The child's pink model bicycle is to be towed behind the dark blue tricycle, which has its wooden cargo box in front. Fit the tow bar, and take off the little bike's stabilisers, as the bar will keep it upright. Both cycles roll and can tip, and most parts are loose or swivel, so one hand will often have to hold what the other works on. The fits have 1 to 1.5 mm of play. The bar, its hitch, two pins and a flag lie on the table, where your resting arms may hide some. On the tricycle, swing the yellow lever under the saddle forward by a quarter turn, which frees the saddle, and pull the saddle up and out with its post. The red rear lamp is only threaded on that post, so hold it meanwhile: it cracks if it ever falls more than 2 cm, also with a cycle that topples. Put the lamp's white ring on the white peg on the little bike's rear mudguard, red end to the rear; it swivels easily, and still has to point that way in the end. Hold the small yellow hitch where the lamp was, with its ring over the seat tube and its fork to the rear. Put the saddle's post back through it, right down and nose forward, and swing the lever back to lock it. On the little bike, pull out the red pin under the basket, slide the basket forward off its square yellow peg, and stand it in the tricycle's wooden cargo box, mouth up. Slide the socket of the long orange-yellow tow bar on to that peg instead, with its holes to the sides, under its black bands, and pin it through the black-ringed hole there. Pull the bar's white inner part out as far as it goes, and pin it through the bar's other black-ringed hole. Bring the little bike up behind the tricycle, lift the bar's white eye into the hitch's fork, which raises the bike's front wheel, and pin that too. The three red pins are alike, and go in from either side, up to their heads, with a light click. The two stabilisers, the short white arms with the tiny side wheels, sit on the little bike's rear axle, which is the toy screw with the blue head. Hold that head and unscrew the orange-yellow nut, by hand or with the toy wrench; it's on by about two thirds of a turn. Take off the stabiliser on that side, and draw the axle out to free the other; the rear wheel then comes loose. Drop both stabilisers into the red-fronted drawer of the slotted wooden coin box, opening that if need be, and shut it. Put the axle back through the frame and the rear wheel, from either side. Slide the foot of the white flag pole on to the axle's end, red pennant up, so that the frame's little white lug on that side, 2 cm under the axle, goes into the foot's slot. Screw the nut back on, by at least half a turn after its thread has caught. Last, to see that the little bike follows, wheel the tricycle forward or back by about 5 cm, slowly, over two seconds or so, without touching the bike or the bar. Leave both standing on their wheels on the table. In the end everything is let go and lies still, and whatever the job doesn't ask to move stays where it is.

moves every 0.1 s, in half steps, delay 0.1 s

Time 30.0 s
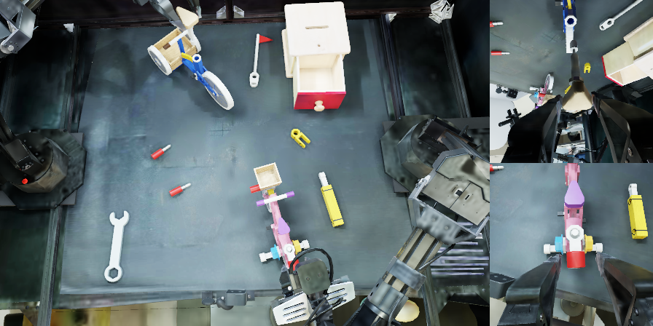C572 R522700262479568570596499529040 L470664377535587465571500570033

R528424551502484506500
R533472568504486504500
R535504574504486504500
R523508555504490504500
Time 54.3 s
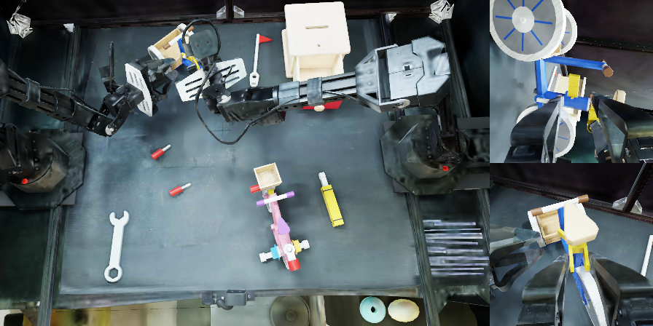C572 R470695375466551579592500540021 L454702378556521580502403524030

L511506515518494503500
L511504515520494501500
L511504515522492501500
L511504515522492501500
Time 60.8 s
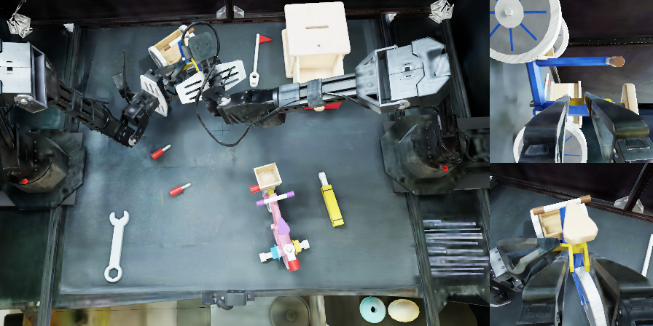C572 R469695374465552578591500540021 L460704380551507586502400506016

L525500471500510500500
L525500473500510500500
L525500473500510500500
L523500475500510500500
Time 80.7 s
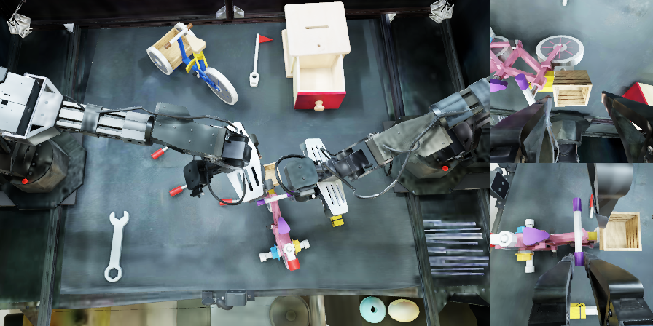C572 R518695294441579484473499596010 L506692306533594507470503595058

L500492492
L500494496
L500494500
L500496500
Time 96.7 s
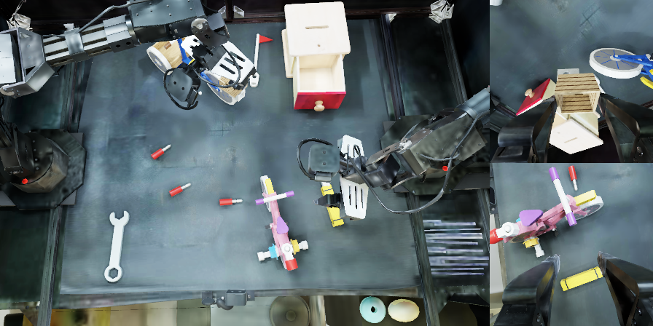C572 R531690296447585499511508599043 L490679353520598501422515561044

R518522503498526492500 L486474551488472501490
R518524501498526492500 L485480557488470503490
R520530503498530490500 L481484561486468505490
R518526501500526492500 L485488553488472503490
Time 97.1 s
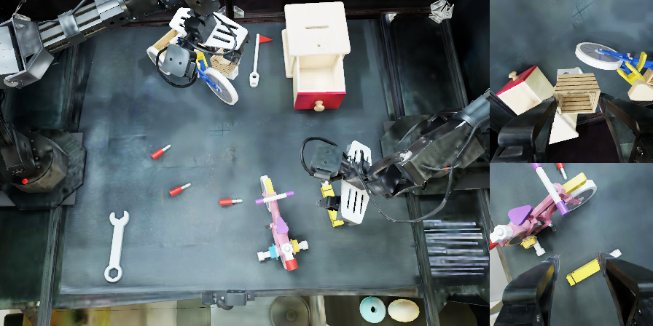C572 R534693295452587505529510595043 L486673363519598498413517545044

R520530501498528490500 L494498532484442503490
R524534501497534488500 L504504510478408503490
R524538501497540486500 L512508499474390505490
R526540499497542486500 L512510495474388505490
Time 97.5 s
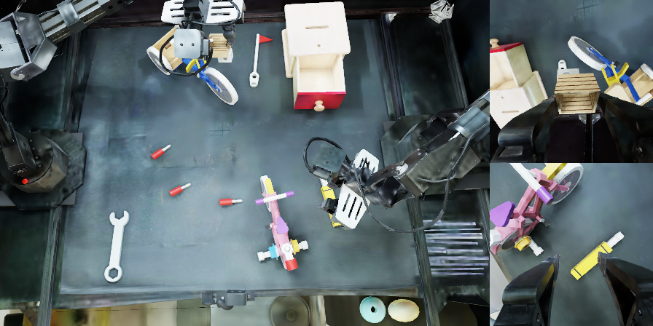C572 R538699294459591511548511587043 L483671369518598497402518502044

R526540499495542486500 L514510493474388505490
R524538497495542488500 L514508493476388505490
R522536499495542488500 L514508495476388505490
R524538499495540486500 L512508495476388503490
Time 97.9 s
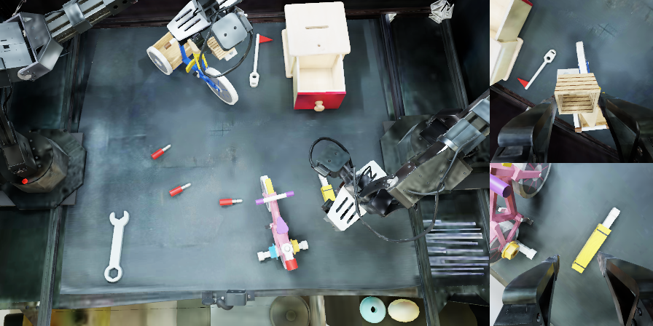C572 R542706294470594516570510571043 L483671369517598497427511433044

R522540501495542486500 L512508495476386503490
R520540503495542486500 L512506495476386503490
R516540507495544488500 L514506497476386503490
R514540511495544488500 L514508499476386503490
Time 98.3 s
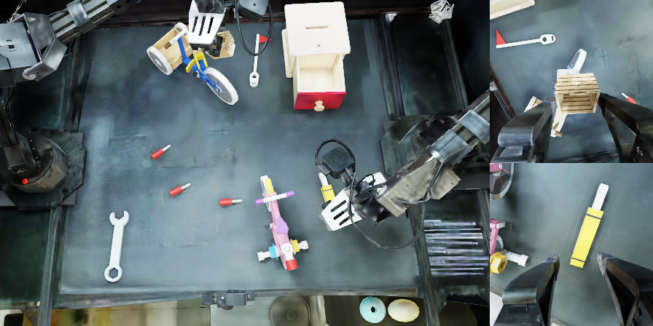C572 R547712292482597518585506552043 L484671369517598497492498400044

R509544514495546486500 L512508501476386505490
R509546516495544484500 L512506499476386505490
R505532514498530490500 L510506502476386503490
R503516512500516494500 L510506504476386503490
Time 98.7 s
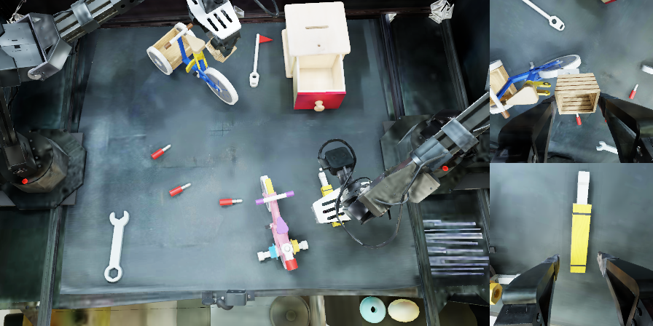C572 R548719293494598516596501529043 L484671368517598496561486422044

R502504508500506498500 L508506506476384503490
R504502510 L508506506478384505490
R502502510 L491484518482418503490
R503502512 L477464531486452503490
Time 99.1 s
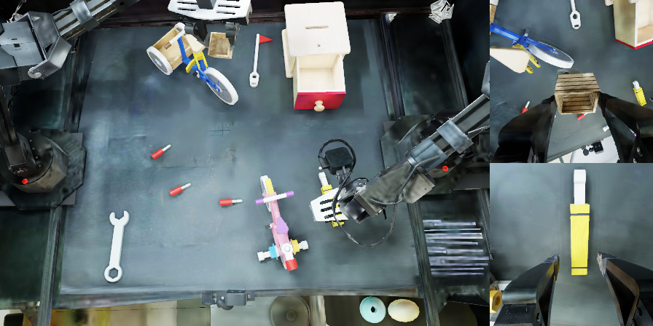C572 R548720293495599516597500526043 L484671368517598495597482482044

R504500508 L466446542488468501490
R504500506 L476462533492480502490
R504500506 L470480537492482502490
R504502506 L462486542490480502490
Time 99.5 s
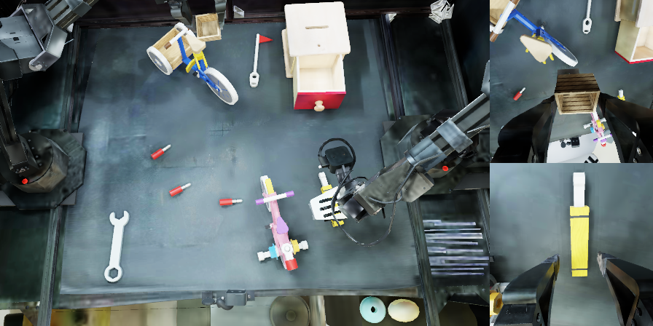C572 R548720294496599516597500525043 L478663374517598492598483503044

R502500504 L451482554490474502490
L462484544494478502490
L462492542494480500490
L456500544492478500490
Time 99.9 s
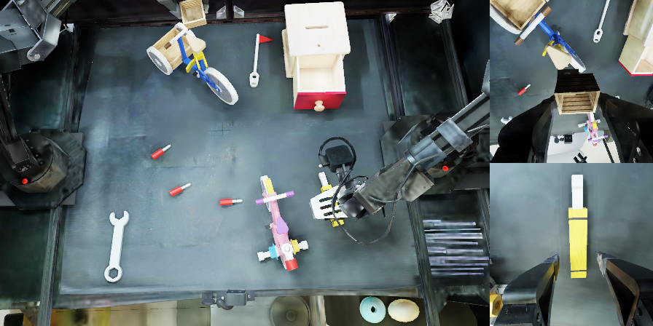C572 R548720294496599516597500524043 L471661381516598489598485516044

L443508553490474502490
L456506544492478500490
L460520538492478502490
L462534534490478502490
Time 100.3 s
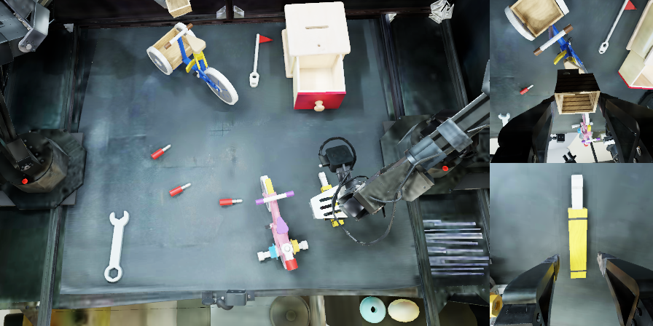C572 R548721294496599516597500524043 L462662389518597486595487529044

L456546540490474502490
L466534536492480500490
L473542529492480500490
L477556523492478502490
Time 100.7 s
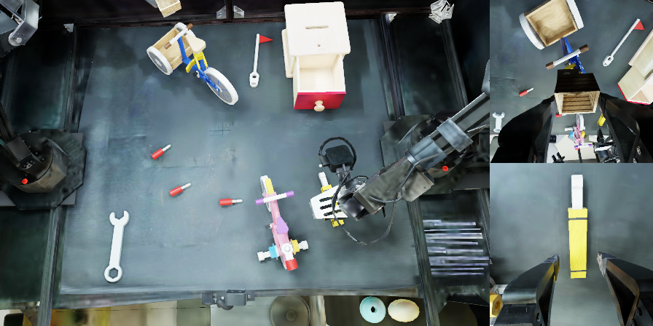C572 R548720294496599516597500524043 L455669395519597483591489541044

L475570527490474502490
L479550521492480502490
L485554517492478502490
L491566512490476502490
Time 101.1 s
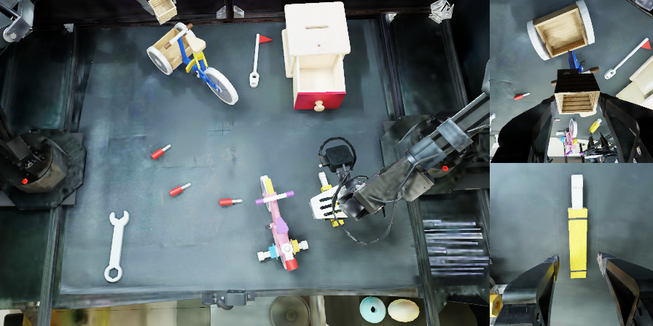C572 R548720294496599516597500524044 L451679399520596480585493552044

L494576510490476502490
L494560510492480502490
L498556506492482502490
L504552500492484502490
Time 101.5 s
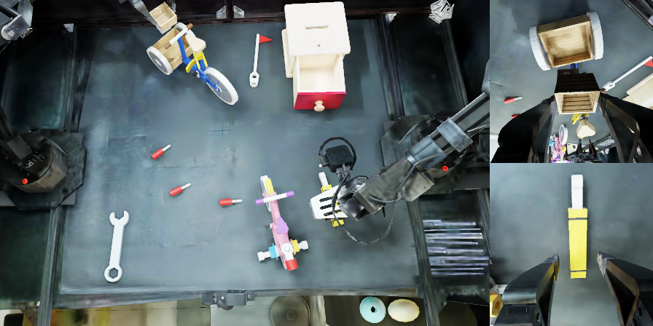C572 R548720294496599516597500524044 L449688400522595479579495562044

L504552498492486504490
L504548498492488504490
L504544500492490504490
L502542502494490504490
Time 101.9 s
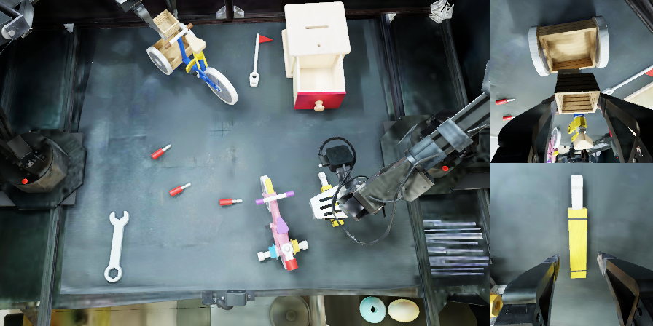C572 R548720294496599516597500524044 L450694399524595478574497567044

L502536500494492502490
L502536500494492502490
L502536502494492502490
L500536502494492504490
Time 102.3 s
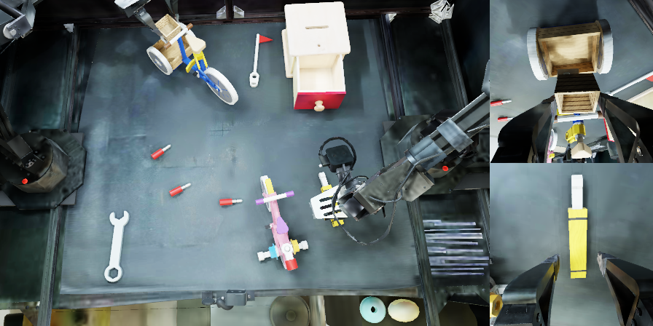C572 R548720294496599516597500524044 L450697399525594478572498569044

L500528500494492504490
L500524500494496504490
L500520500496496502490
L500518500
